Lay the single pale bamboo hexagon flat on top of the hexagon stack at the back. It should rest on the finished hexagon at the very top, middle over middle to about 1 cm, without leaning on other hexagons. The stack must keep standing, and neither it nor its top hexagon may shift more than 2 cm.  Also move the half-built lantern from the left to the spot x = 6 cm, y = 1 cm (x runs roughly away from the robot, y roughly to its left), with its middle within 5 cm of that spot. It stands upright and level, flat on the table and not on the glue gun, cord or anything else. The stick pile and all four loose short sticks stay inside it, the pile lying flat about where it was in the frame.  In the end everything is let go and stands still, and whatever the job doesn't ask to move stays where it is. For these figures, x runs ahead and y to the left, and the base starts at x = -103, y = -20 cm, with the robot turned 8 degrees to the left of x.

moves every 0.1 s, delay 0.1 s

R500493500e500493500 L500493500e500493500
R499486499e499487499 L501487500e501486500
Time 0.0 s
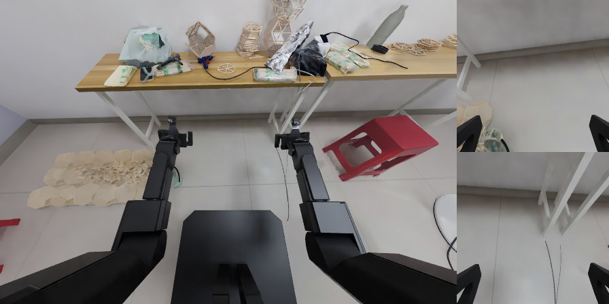C560 R576631351511555583599484497100e581606234 L440628353493551586599513501099e434606235

R499480499e499480499 L500480500e501480500
R500474500e499474500 L500475500e500474500
R500470500e499470500 L500470500e500470500
R499466500e499466500 L500467500e500466500
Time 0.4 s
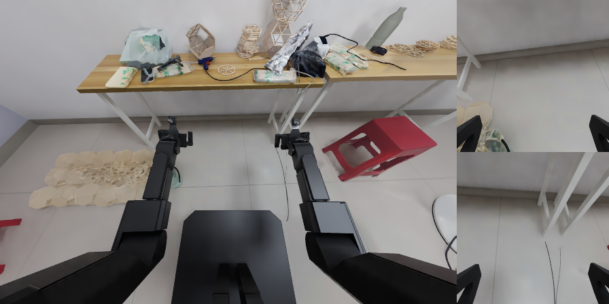C560 R576631351511555583599484497100e581607234 L440628353493552585599513501099e434607235

R499463500e499462500 L500462501e501462500
R499459501e499459499 L500460501e501458500
R500458501e498455499 L499459501e501454500
R499458501e498451499 L499459502e501450500
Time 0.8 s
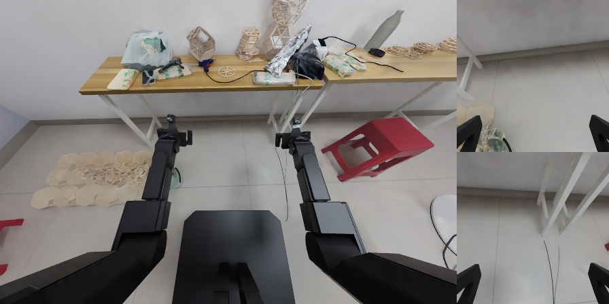C560 R577629351512556582599484496100e581607234 L441625353493552585599512501099e434607235

R499458501e497447499 L498459502e501446500
R498458502e497443499 L498459502e502443499
R498458502e495439499 L499458502e503439499
R498457503e494436499 L499458503e504435499
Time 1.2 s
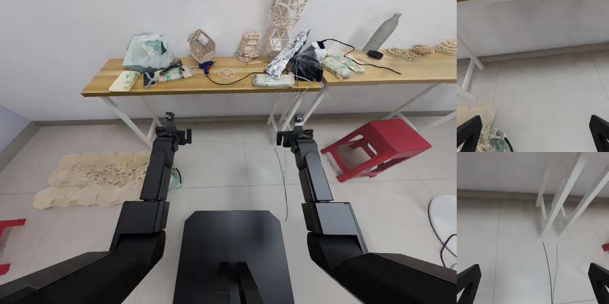C560 R577625351512556582599484496100e582607234 L441621352492552585599512501099e433606235

R498463503e493439499 L499464503e505439499
R498464503e492435498 L498464504e507435499
R497470501e491439497 L498469503e507438499
R498473501e491442497 L498471504e507441499
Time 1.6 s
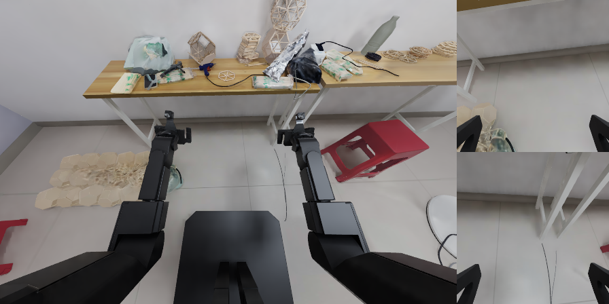C560 R577623351512556582599484496100e583606235 L441620352493552585599512501099e433606235

R498469501e491438497 L498468503e507437499
R499473500e491441497 L498471503e507440499
R498469501e491437497 L498468503e507436499
R499472501e491440497 L498470503e507439499
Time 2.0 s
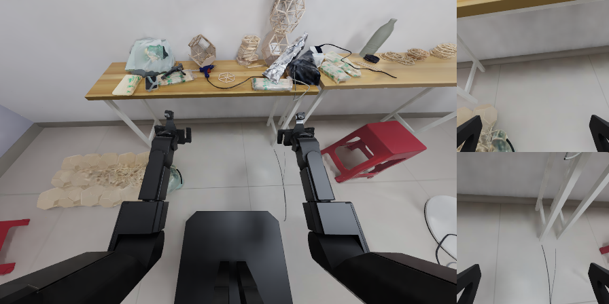C560 R577623351512555582599484496100e583606235 L441620352493552585599512501099e433606235

R498468501e491436497 L498466503e507435499
R499471501e491439497 L498469503e507438499
R498473501e491442497 L498472504e508441499
R499470501e491438497 L498469504e508437499
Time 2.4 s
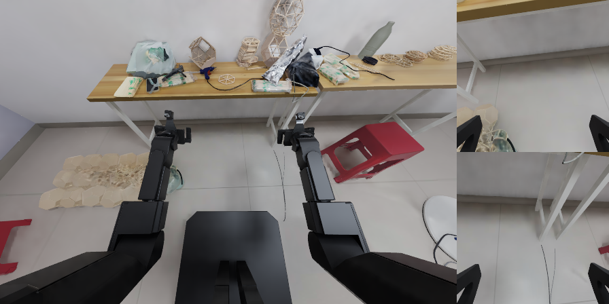C560 R577623351512555583599484496100e583606235 L441619352493551585599512501099e433606235

R499473500e491441497 L498472503e508440499
R499469501e491437497 L498467503e508436499
R499473500e491440497 L498471503e508439499
R499468501e491436497 L498467504e508435499
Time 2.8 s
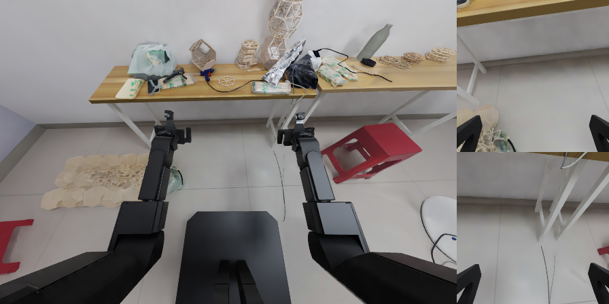C560 R577623351512555582599484496100e583606235 L441620352493552585599512501099e433606235

R499471501e491439497 L498470503e508438499
R498474501e491442497 L498473504e508441499
R499470501e491438497 L498469503e508437499
R499473500e491441497 L497472503e508440499
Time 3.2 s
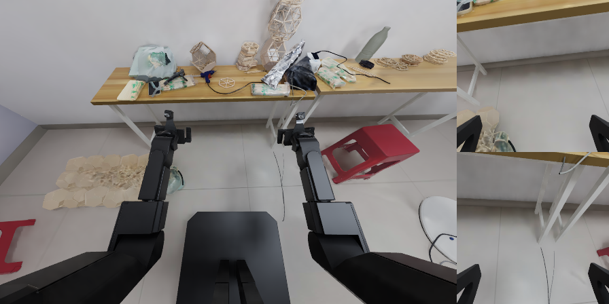C560 R577623351512555583599484496100e583606235 L441620352493552585599512501099e433606235

R499469501e491437497 L498468503e508436499
R499473501e491440497 L498471503e508439499
R499468501e491436497 L498467503e508435499
R499471501e491439497 L498470503e508438499
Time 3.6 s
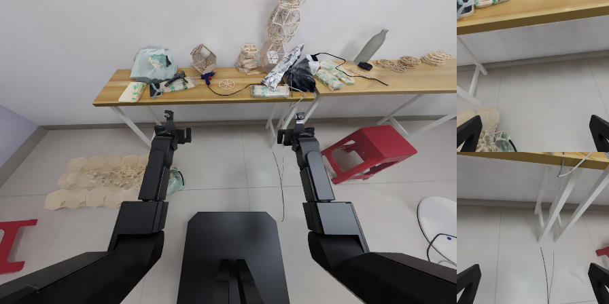C560 R577623351512555582599484496100e583606235 L441620352493552585599512501099e433606235

R499474501e491442497 L498472504e508441499
R499471501e491438497 L498469503e508437499
R499473500e491441497 L498472503e508440499
R499469501e491437497 L498468503e508436499
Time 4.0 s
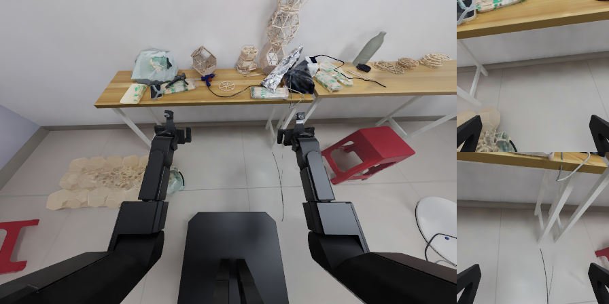C560 R577623351512555583599484496100e583606235 L441620352493552585599512501099e433606235

R499473500e491440497 L498471503e508439499
R499469501e491436497 L498467503e508435499
R499472501e491439497 L498470503e508438499
R499475501e491442497 L498473504e508441499
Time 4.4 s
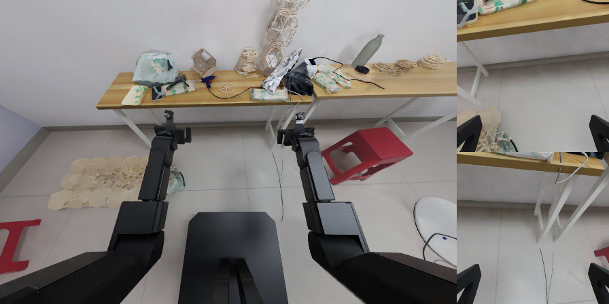C560 R577623351512555582599484496100e583606235 L441620352493552585599512501099e433606235

R499470501e491438497 L498469503e508437499
R499473500e491441497 L498472503e508440499
R499469501e491437497 L498468503e508436499
R499473501e491440497 L498470503e508439499
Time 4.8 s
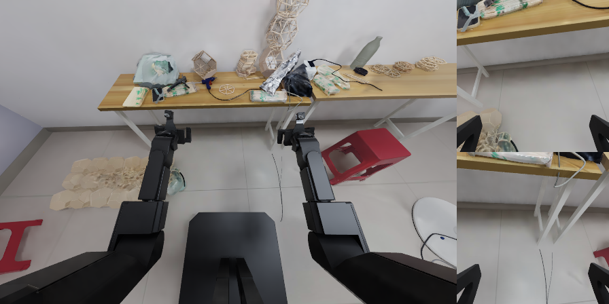C560 R577623351512555583599484496100e583606235 L441620352493552585599512501099e433606235

R499469501e491436497 L498467503e508435499
R499471501e491439497 L498470503e508438499
R499474501e491442497 L498472504e508441499
R499471501e491438497 L498469504e508437499
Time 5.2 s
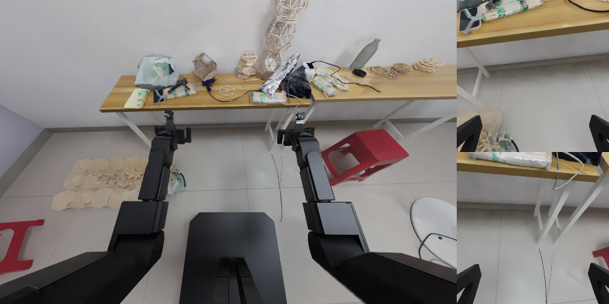C560 R577623351512555583599484496100e583606235 L441620352493551585599512501099e433606235

R499473500e491441497 L498472503e508440499
R499469501e491437497 L498467503e508436499
R499472501e491440497 L498471503e508439499
R499469501e491436497 L498467504e508435499
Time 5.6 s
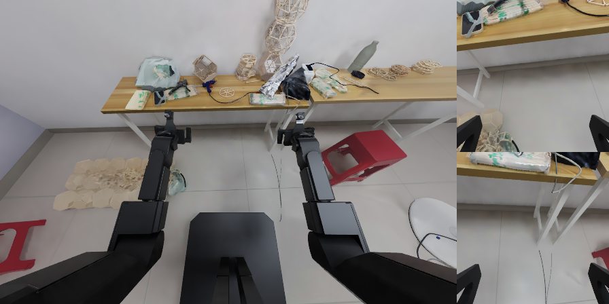C560 R577623351512555582599484496100e583606235 L441620352493552585599512501099e433606235

R499472501e491439497 L498470503e508438499
R499474501e491442497 L498473504e508441499
R499478501e491445497 L498476503e508444499
R499480500e491448497 L498479503e508447499
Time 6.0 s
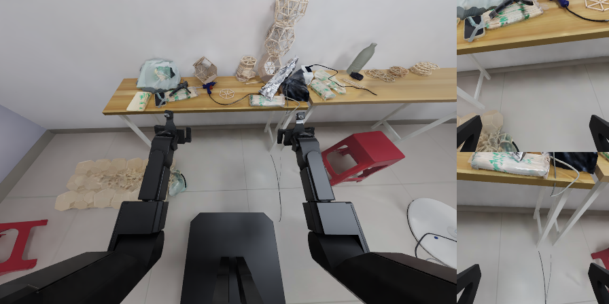C560 R577622351512554583599484496100e583606235 L441620352493551586599512501099e433606235

R499484499e491451497 L498481502e508450499
R499484499e492454497 L499483502e508453499
R500484500e492456498 L499482502e507456499
R500484500e493459498 L498482501e507459499
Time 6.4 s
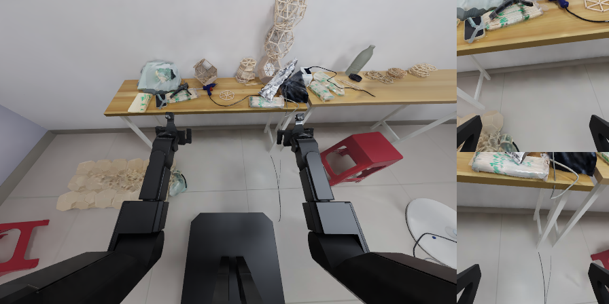C560 R577625352511554583599484497100e582606235 L440623353493552585599513501099e433606235

R500484500e493462498 L499481501e507462499
R499483500e493465498 L500482501e507465499
R500484499e494468498 L503484501e507468499
R501484499e496470498 L503484500e506471499
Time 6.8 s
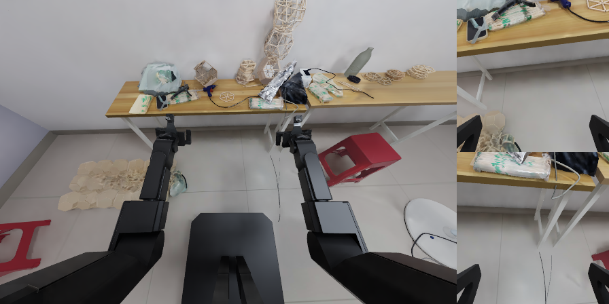C560 R576628352511554583599485497100e582607235 L440625353492551585599513501099e433606235

R501485499e497473498 L502483500e504473499
R500485498e497476498 L500483500e502476499
R499485499e498479499 L500484500e502479499
R500484500e499481499 L501485500e501482499
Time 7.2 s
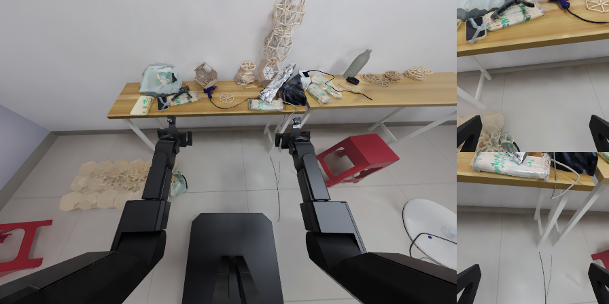C560 R576630351511555583599485497100e581607235 L440627353493552585599513501099e434607235

R500486500e500484500 L501487500e501484499
R501488501e500487500 L501490500e501487499
R500492500e500490500 L501493500e501490499
R500495500 L501496500
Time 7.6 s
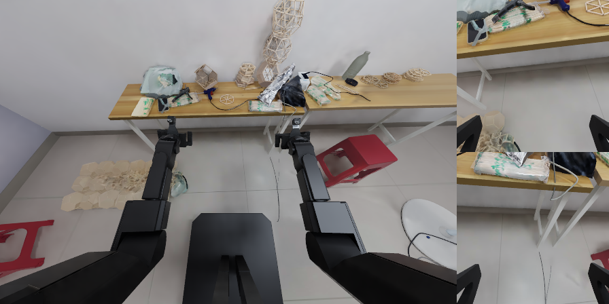C560 R576631351511555583599485497100e581607234 L440627353492552585599513501099e434607235

R500497501 L501497500
hold
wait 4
B505501500
B510502500
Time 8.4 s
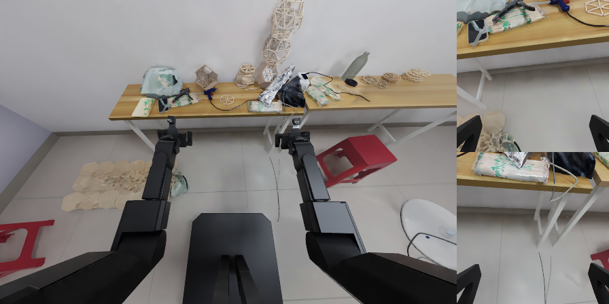C560 R576630352511555583599485497100e581607235 L440627353493552585599513501099e434607235

B515503500
B518503500
B520504500
B520504500
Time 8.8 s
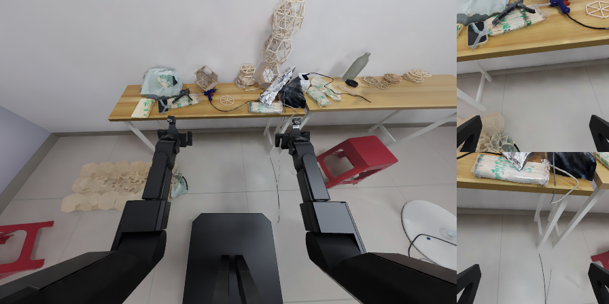C560 R576630352511555583599485497100e581607234 L440627353493551585599513501099e434607235

B520504500
B520504500
B520504500
B520504500
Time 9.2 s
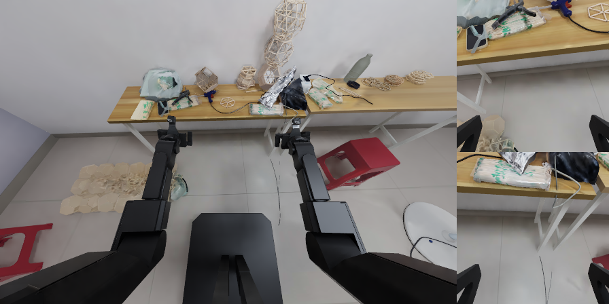C560 R576630352511555583599485497100e581607234 L440627353493551585599513501099e434607235

B520504500
B520504500
B520504500
B520504500
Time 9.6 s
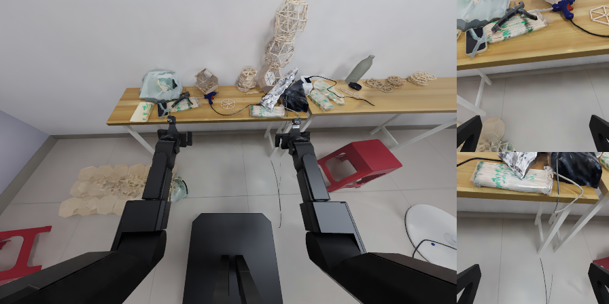C560 R576630352511555583599485497100e581607234 L440627353493551585599513501099e434607235

B520504500
B520504500
B520504500
B520504500
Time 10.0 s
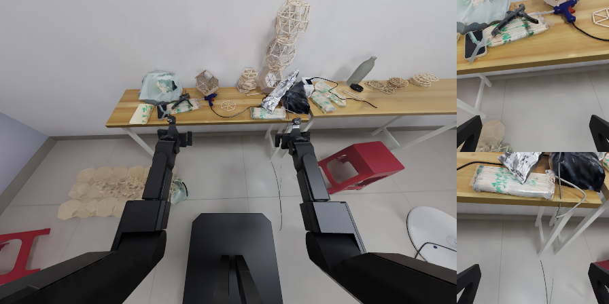C560 R576630352511555583599485497100e581607234 L440627353493551585599513501099e434607235

B520504500
B520504500
B520504500
B520504500
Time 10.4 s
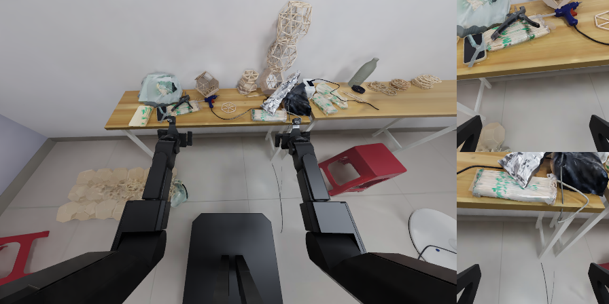C560 R576630352511555583599485497100e581607234 L440627353493551585599513501099e434607235

B520504500
B520504500
B521504500
B521504500
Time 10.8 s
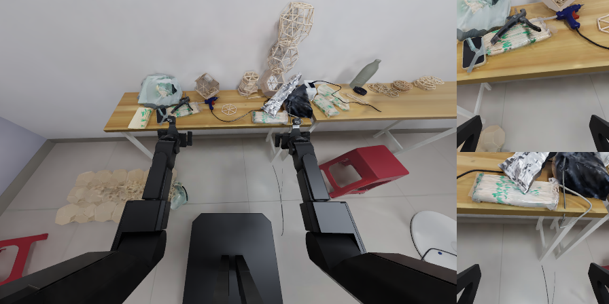C560 R576630352511554583599485497100e581607234 L440627353493551585599513501099e434607235

B521504500
B520505500
B520505500
B520504500
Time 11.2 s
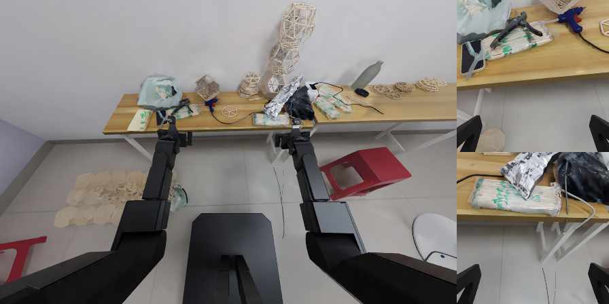C560 R576630352511554583599485497100e581607234 L440627353493551585599513501099e434607235

B520504500
B520504500
B520504500
B520504500
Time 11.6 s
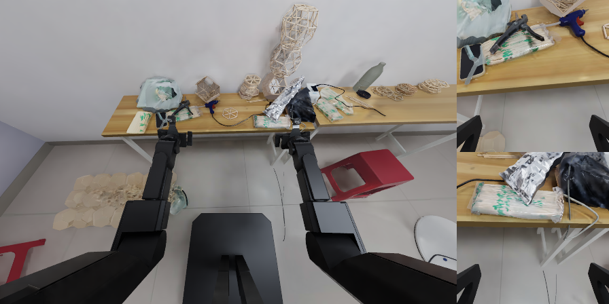C560 R576630352511554583599485497100e581607234 L440627353493551585599513501099e434607235

B520504500
B520504500
B520504500
B520504500
